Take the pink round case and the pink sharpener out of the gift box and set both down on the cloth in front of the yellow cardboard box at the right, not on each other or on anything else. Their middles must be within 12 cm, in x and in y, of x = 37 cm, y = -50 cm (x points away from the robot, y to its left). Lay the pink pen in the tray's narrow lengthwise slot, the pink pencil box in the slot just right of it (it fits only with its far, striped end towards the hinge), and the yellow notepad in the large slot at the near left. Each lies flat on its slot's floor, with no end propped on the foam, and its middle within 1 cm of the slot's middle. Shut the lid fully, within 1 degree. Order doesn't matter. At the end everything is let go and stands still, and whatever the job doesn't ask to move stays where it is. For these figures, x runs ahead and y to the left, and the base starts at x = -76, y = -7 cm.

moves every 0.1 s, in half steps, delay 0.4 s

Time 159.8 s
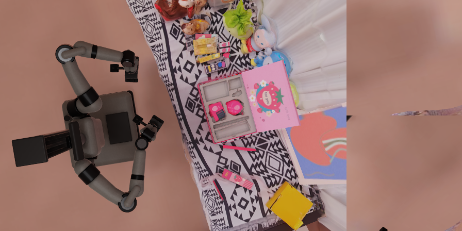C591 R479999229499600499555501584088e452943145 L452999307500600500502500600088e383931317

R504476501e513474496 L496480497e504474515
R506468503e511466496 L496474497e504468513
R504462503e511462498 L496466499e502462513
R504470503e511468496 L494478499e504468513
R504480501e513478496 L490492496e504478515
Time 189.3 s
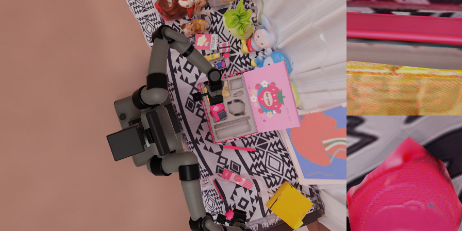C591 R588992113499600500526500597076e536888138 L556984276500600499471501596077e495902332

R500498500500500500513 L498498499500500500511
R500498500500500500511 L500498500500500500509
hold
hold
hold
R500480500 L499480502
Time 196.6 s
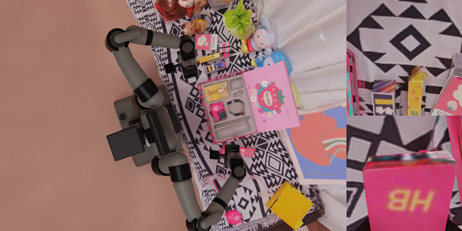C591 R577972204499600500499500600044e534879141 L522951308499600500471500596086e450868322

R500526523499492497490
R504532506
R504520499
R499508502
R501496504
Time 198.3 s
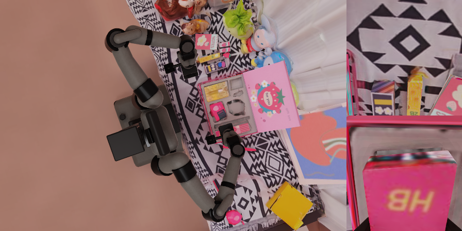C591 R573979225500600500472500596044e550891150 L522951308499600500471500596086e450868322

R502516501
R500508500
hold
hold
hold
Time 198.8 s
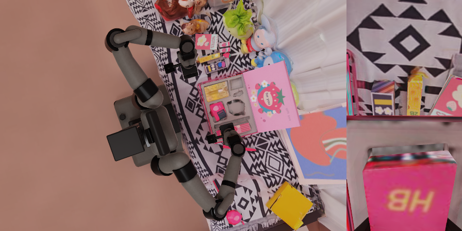C591 R575983225500600500472500596044e551893150 L522951308499600500471500596086e450868322

R497500501500500500514
R497500501500500500511
R499500502500500500510
hold
hold
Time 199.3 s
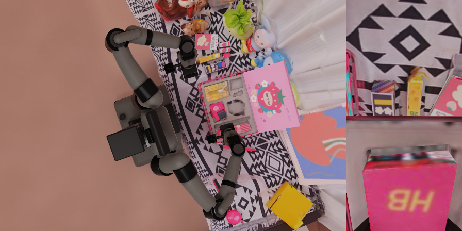C591 R575983225500600500473500596044e551893151 L522951308499600500471500596086e450868322

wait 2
R501482498
R501464498
R495444509500504500500
R494432517500506500500
R494448528501532498500
R494468530499558497500
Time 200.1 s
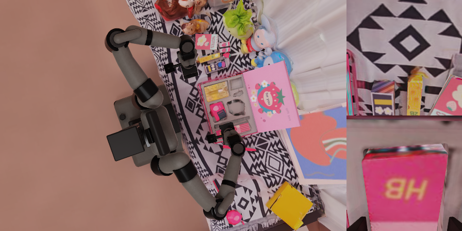C591 R575983226500600500473500596053e551893151 L522951308499600500471500596086e450868322

R480486533497566501500
R473492539499566504500
R475494546499566502500
R468494552499562502500
R467496552499562504500e541514557
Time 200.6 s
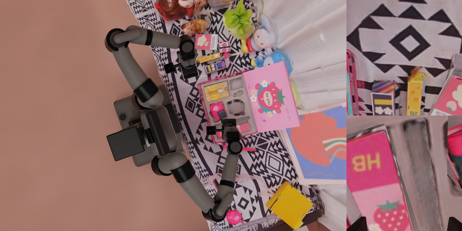C591 R573972232501600501501499600053e550889151 L522951308499600500471500596086e450868322

R468494552501562504500e545516569
R475494551502562501500
R479496548500564500500
R476506544501548503500
R477512545503530503500
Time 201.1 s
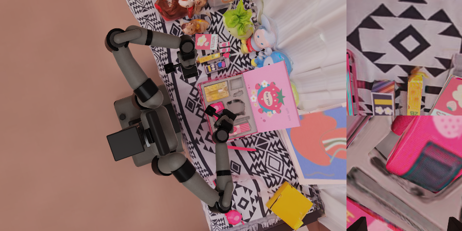C591 R568972243501600500559500581053e556894159 L522951308499600500471500596086e450868322

R487526525501514503500
R494534511
R497522501e502502507
R497510497e501492504
hold
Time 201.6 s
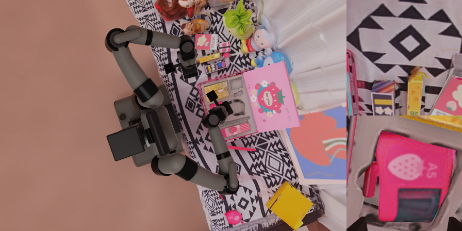C591 R564973253501600501587499550053e565903175 L522951308499600500471500596086e450868322

R499496504
hold
hold
hold
hold
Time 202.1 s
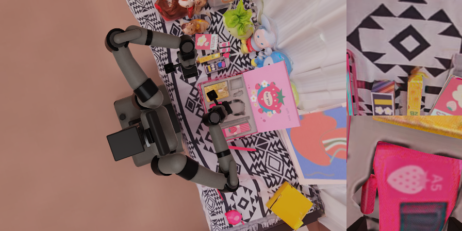C591 R563977253500600500588500548053e565905177 L522951308499600500471500596086e450868322

hold
R501506498500500500527
R503512497500500500527
R501518496498500499516
R499522496
R499522497
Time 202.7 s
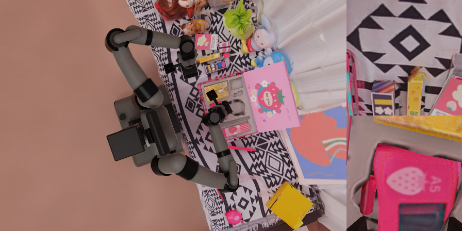C591 R563977253500600500588500548059e565905177 L522951308499600500471500596086e450868322

R500522500
R498520499
R497516501
R499512502e501496504
R500514500e501494504
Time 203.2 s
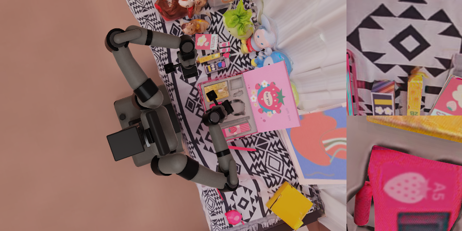C591 R564981253501600500587499548079e565907177 L522951308499600500471500596086e450868322

R496508499
R498506499
R499506497
R499506496
R499506496
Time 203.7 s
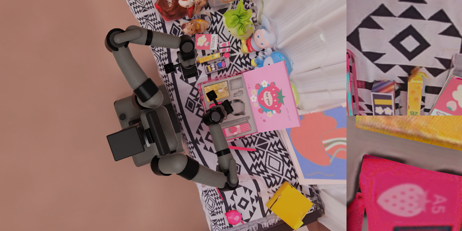C591 R564984253502600500587498548079e565908178 L522951308499600500471500596086e450868322

R499506496
R499506496
R499506496
R499506496
R499506496
R499506496
R499506496
R499506496
R499506496499502502474
R498506495499502502474
R496504494499502504485
R495504496499500504487
R494504498499500502487
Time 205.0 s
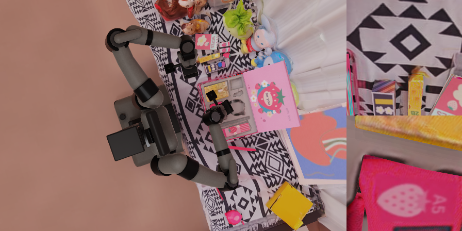C591 R565984253502600501587498548074e565908178 L522951308499600500471500596086e450868322

R494504498499500502487
R495504496
R495504496
R495504496
R495504496
R495504496
R494504498
R494504498
R495504496
R496504494
R495504496
R495504496
R495504496
R495504496
R495484496
R497466497
R496434499
R508408501
R523412470
R537430439501504496490
R549466394498508499490e442416401
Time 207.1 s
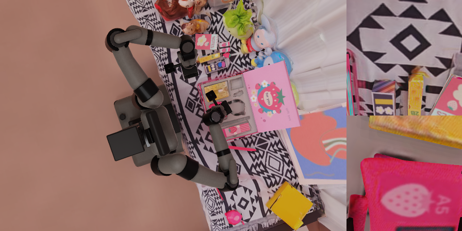C591 R563982253500600500587500549067e565905176 L522951308499600500471500596086e450868322

R557484378501508498490e422416393
R563494366499508496490
R562496363499510496490
R560494364499508496490
R561496360499508497490
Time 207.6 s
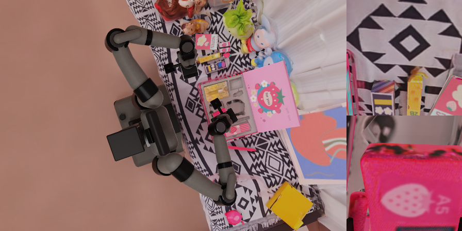C591 R569968240499600500587501549067e558890164 L522951308499600500471500596086e450868322

R559496360496508499490
R557498361497508497490
R555498365499506497490
R559496366499506497490
R561494367498506495490
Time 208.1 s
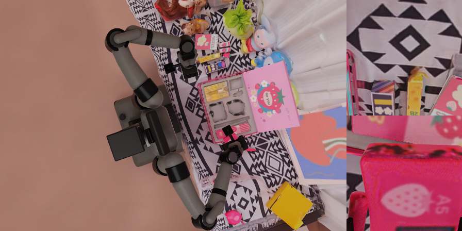C591 R582970208499600501589500545067e537878144 L522951308499600500471500596086e450868322

R556496367499504497490
R556496369499504497490
R558494370499506497490
R555498377499506497490
R554502381
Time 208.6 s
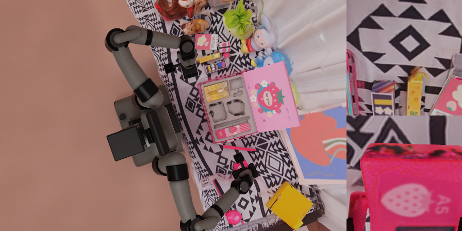C591 R595971175499600501591501541067e527874139 L522951308499600500471500596086e450868322

R542520413
R531538450501500498490
R516558485
R513564500
R511554506
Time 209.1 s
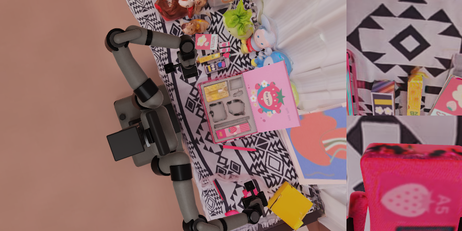C591 R607972141499600499593501536067e530877139 L522951308499600500471500596086e450868322

R511542506
R511528504
R514520503
R514506503
R512496502
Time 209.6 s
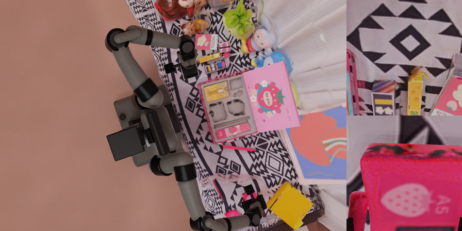C591 R608987136498600499593502536067e537885140 L522951308499600500471500596086e450868322

R507496505
R507496505
R508496503
R508496503
R508496503
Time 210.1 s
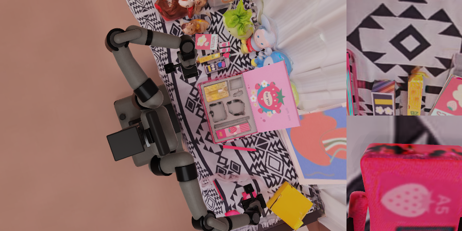C591 R609991136499600500593501537067e539887141 L522951308499600500471500596086e450868322

R506496502
R504496501
R502496501
R502496501
hold
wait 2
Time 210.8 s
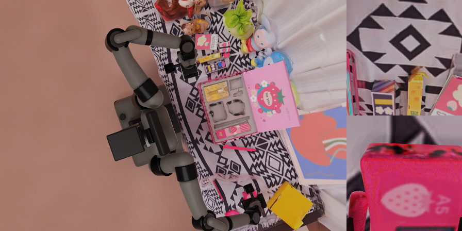C591 R610991137500600499593501537067e539887141 L522951308499600500471500596086e450868322

hold
R502498501501500498516
R500498500500500500516
R500498500500500500513
hold
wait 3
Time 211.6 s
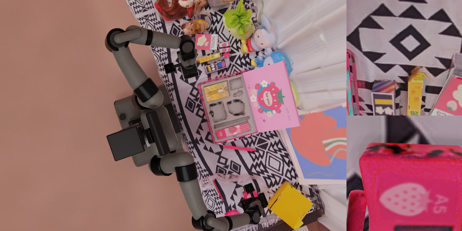C591 R610991137501600500593500537081e539887141 L522951308499600500471500596086e450868322

R498482499
R498462499
R497434503
R496416501
R482428538502484501500
R468452571502466501500
R451480606501448503500
R447496623501442503500
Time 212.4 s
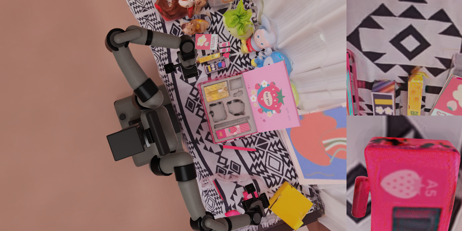C591 R611985138501600499592500538081e537884140 L522951308499600500471500596086e450868322

R447498630501442503500
R450496629502442501500
R449498631502442501500
R447500632502440501500
R447500630501440503500
